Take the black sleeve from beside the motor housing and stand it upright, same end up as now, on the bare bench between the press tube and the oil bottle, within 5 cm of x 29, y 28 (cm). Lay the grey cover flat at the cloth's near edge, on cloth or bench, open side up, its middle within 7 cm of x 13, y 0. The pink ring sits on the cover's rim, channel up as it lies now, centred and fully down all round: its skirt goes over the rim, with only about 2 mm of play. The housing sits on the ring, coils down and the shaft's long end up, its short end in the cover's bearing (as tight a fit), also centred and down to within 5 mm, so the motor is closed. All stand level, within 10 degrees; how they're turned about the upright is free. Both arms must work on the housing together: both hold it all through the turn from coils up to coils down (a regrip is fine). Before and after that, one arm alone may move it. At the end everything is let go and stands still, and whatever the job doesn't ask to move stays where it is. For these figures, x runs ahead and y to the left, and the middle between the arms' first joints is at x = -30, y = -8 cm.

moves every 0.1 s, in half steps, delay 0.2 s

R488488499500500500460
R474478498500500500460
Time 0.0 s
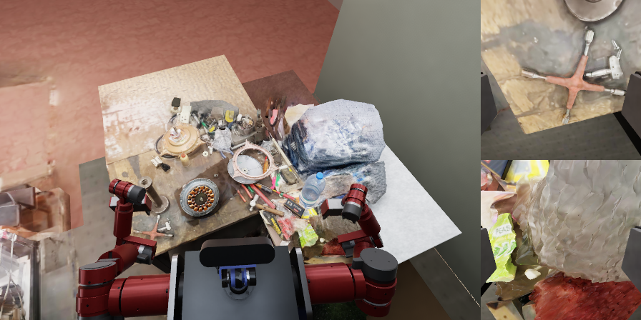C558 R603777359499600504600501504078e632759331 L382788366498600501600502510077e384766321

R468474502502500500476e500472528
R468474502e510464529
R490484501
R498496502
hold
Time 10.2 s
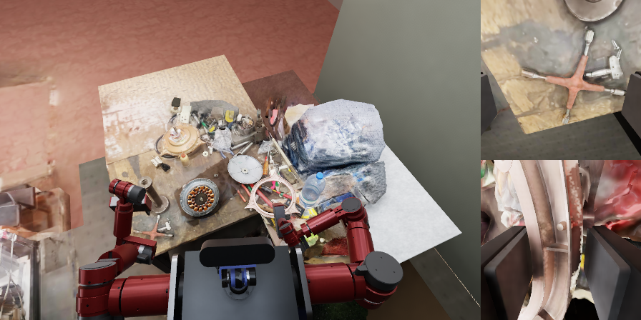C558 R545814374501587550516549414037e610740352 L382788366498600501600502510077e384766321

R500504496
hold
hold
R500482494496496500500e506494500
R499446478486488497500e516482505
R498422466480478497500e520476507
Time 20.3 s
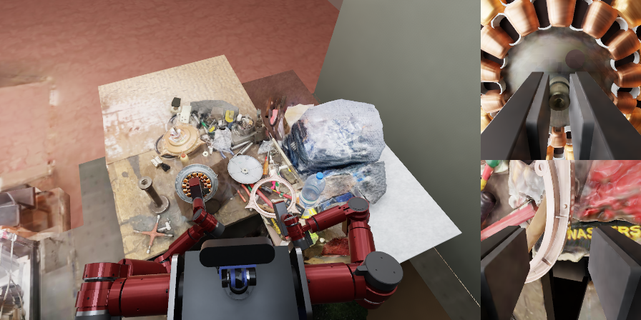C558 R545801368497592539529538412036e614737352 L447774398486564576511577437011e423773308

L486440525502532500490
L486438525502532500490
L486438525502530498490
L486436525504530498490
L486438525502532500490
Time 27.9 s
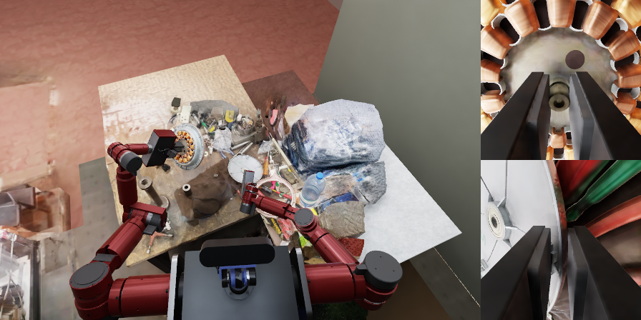C558 R505816422490584554490553416009e564739343 L437725417557565551452576457011e399735345

R519480509521490483492e533498518
R516472507525488486493e543500523
R512466505527488490494e545498523
R504460500528486494494e545498521
R496456494528484498494e543498519
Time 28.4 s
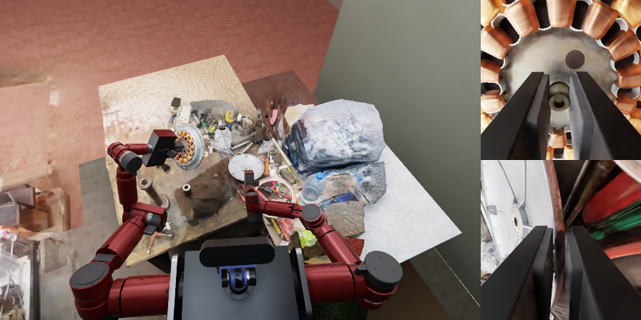C558 R509809423495572570506570429007e572739347 L437725417557565551452576457011e399735345

R493458488524486504494e539496517
R493462486520488505494e533496512
R493470488516490505494e525498510
R497482492510494503494e514498505
R500494498e506498502
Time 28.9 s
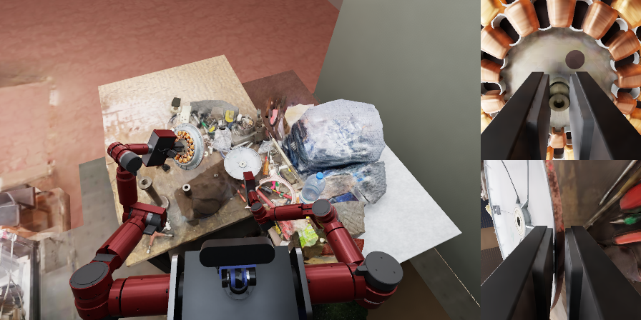C558 R506798419483554583512584448007e581738351 L437725417557565551452576457011e399735345

hold
hold
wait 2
R491502485500496500494e500500500
R469510448502484498494e498502498
R448520400504472496494e496506498
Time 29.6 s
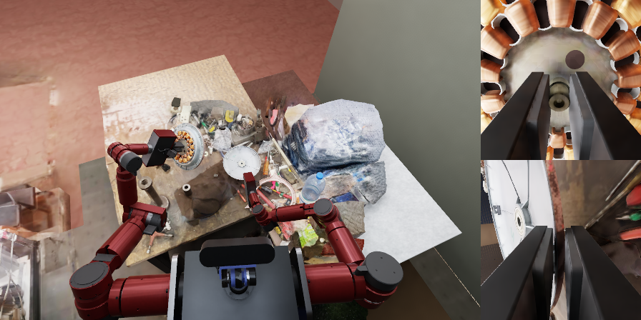C558 R504798416480553583514585449007e582739351 L437725417557565551452576457011e399735345

R439530358502462494494e492508495
R439532330500456496494e492510495
R454528321498456500494e494510496
R471522330494460502494e496508496
R485516363492468503494e496506496
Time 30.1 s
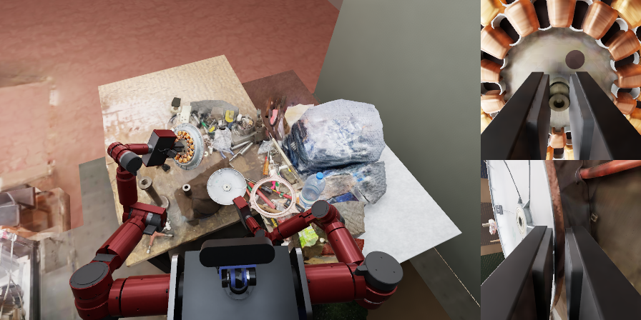C558 R490805374452552570533585459007e581740350 L437725417557565551452576457011e399735345

R495508416496482504494e498504498
R500502470e498504498
R498502494
hold
hold
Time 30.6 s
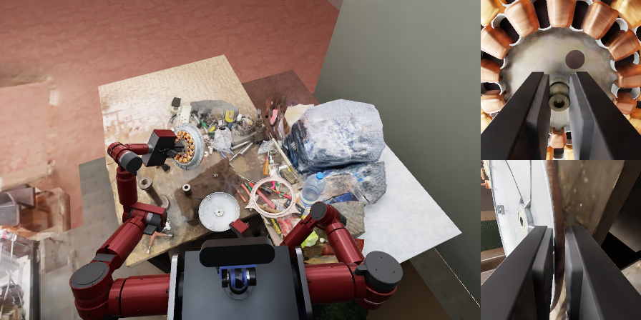C558 R489807359443553563536585461007e580742349 L437725417557565551452576457011e399735345

hold
R500528500498498496494e494504496
R500582500495498492494e481516487
R502588500495498492494e477520482
R502540500e489510491
R502506500
hold
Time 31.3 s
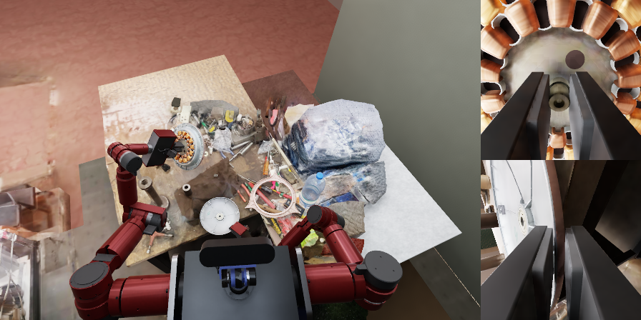C558 R489820359445558560541582460007e577744347 L437725417557565551452576457011e399735345

hold
hold
R500500500500502500532
R500500500500502500532
R498500498500500500520e516518493
Re516518495
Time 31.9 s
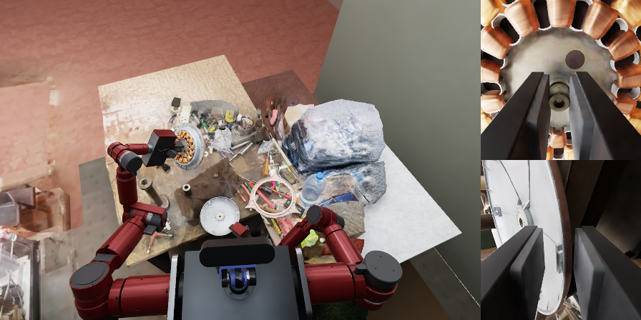C558 R489820359445558561541582459037e578745347 L437725417557565551452576457011e399735345

R504504500
hold
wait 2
R510496501498500498500e512498505
R536484502492502493500e539492517
R564466506489502489500e571486525
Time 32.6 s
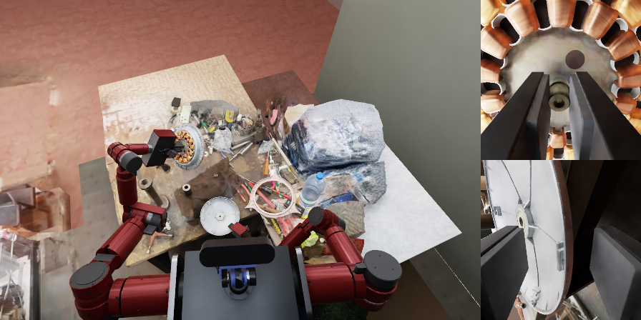C558 R490820359446558560542581459038e583746347 L437725417557565551452576457011e399735345

R576446505487500489500e592480526
R574432503486498493500e597476522
R562434502490496495500e583478513
R540454503e554486506
R514482503e520494501
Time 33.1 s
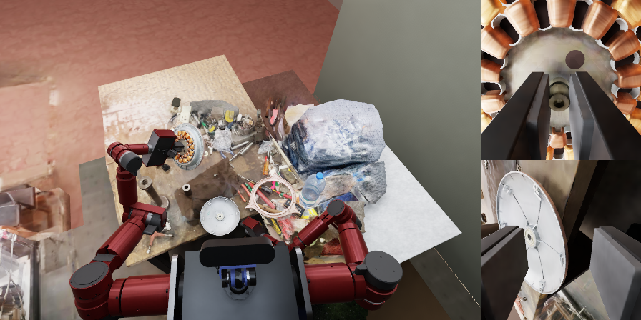C558 R508805358450569552549572451038e600742352 L437725417557565551452576457011e399735345

hold
hold
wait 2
R506498504498502500500e502498500
R519498519496512496500e506496500
R538496537493524491500e508496501
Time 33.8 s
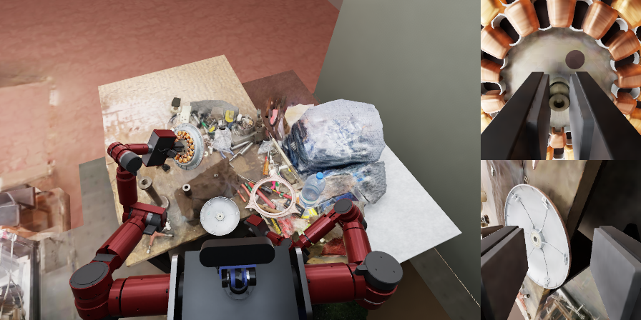C558 R510804359450570552549572450038e605741353 L437725417557565551452576457011e399735345

R553494544489530491500e516494501
R567492544485534489500e520492501
R576492535481536487500e520492501
R577492521479534485500e520492499
R576492509479530485500e518494499
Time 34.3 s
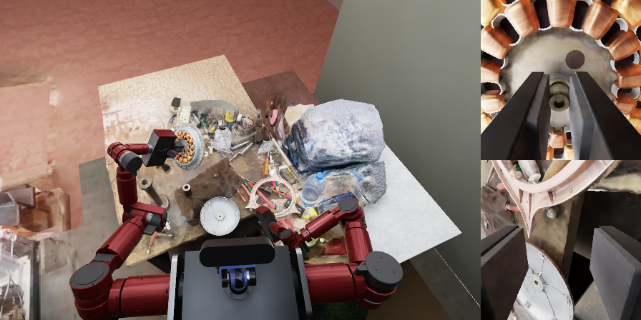C558 R526803370475581553538558428038e608739353 L437725417557565551452576457011e399735345

R568490498479526489500e520494499
R557490490481520489500e516494499
R541492489485514491500e510496499
R522494493490508495500e508498499
R508498499e504498500
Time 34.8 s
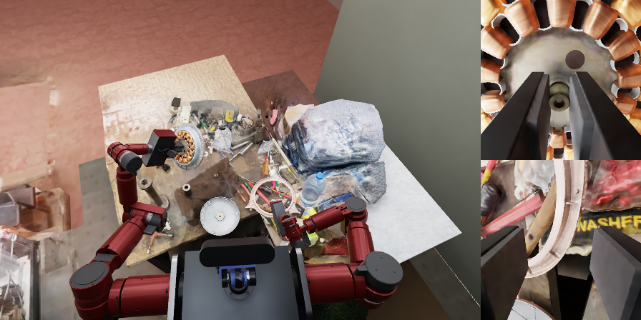C558 R544801369497592539526538411038e612737353 L437725417557565551452576457011e399735345

hold
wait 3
R501516508504506500500e496502500
R502554526514518501500e484506501
R506582534520522501500e474508502
R508566525516512499500e478506501
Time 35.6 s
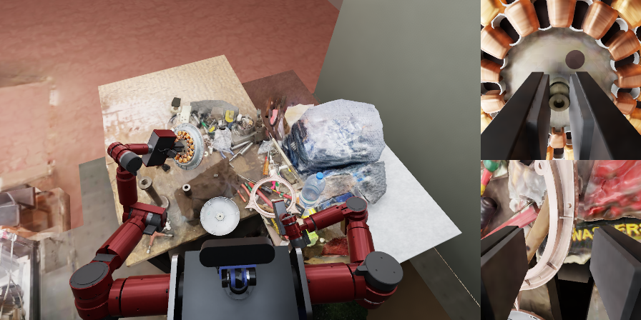C558 R545808373501589545516544412038e611738353 L437725417557565551452576457011e399735345

R505526508506502496500e490504499
R500504500
hold
hold
hold
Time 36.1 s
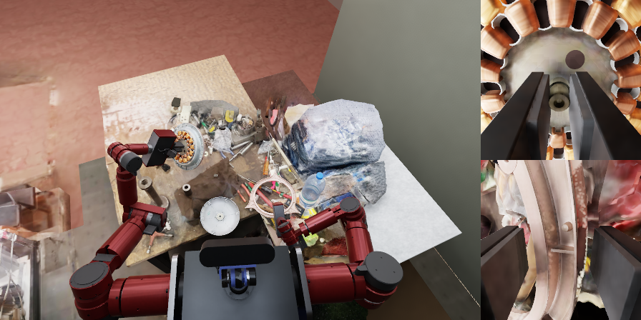C558 R545814375503587549514548414038e609739353 L437725417557565551452576457011e399735345

R500500500500500500462
R500500500500500500462
R500500500500500500473
R500500500500500500473
R500500500500500500473
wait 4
R482478499504500506490e496500500
R446434492509498515490e484496503
R443428490509496517490e480494505
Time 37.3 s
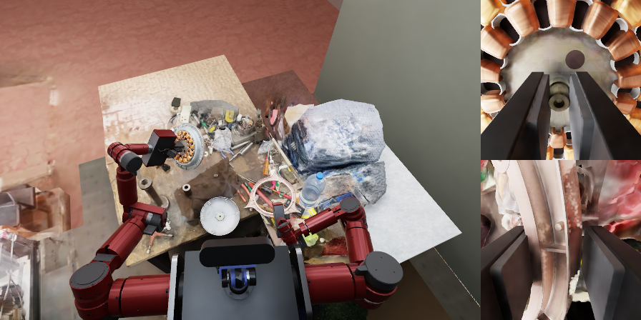C558 R544812375502586550513550414027e608739353 L437725417557565551452576457011e399735345

R470466494505498508490e490496503
R494494500
hold
hold
hold
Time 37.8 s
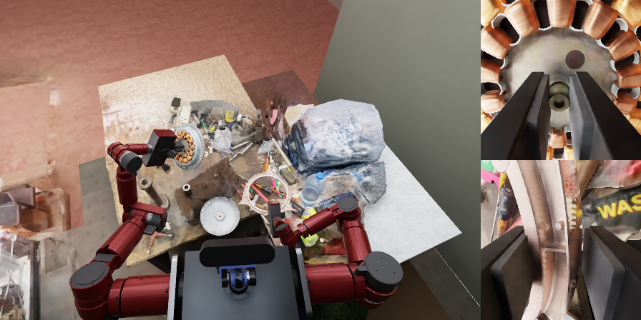C558 R537803373495584554510554417027e605738354 L437725417557565551452576457011e399735345

R490504497500494502490e500500500
R460514495498480502490e492500501
R430524491498462500490e478502501
R405530484500448500490e470502500
R391534477502440500490e462502500
R390530471506434500490e462502500
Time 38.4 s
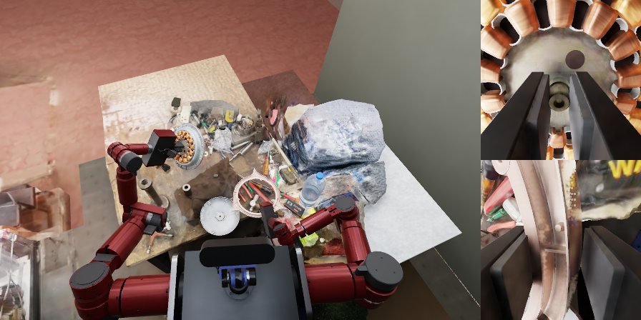C558 R518809370476584548538554425027e600738354 L437725417557565551452576457011e399735345

R398526467510436501490e464502498
R412520466510444501490e466502496
R434514470508456501490e474502496
R461508481506474502490e486500499
R486504493502490500490e496500500
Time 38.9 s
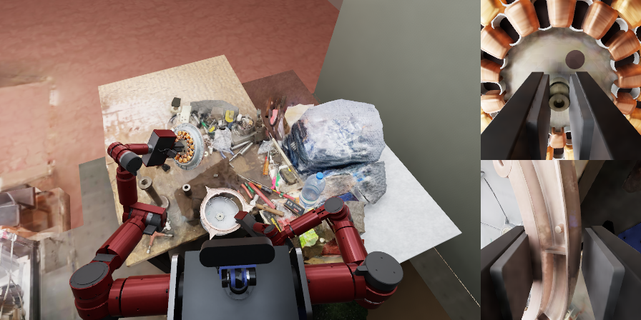C558 R495814362453581536569559458027e593739353 L437725417557565551452576457011e399735345

hold
hold
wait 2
R504506502e504502500
R508516505e506502500
R510518505e504502500
